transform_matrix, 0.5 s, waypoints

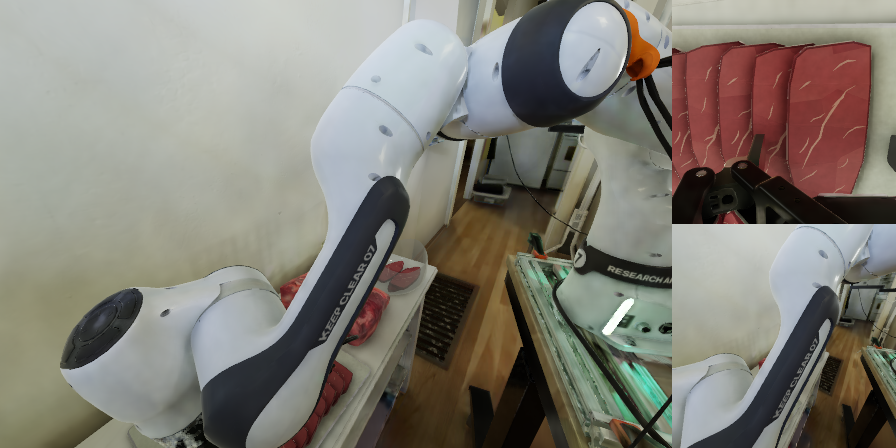R 535 383 25, -8 -26 -96, 27 92 -28, 88. Camera 322 562 523, 33 -85 -41, -93 -36 1
matrix: -0.960 0.268 -0.076 0.535 0.278 0.923 -0.265 0.383 0.000 -0.275 -0.961 0.025; gripper: 0.088

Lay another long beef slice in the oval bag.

matrix: -0.960 0.268 -0.078 0.535 0.279 0.923 -0.265 0.383 0.001 -0.276 -0.961 0.025; gripper: 0.046
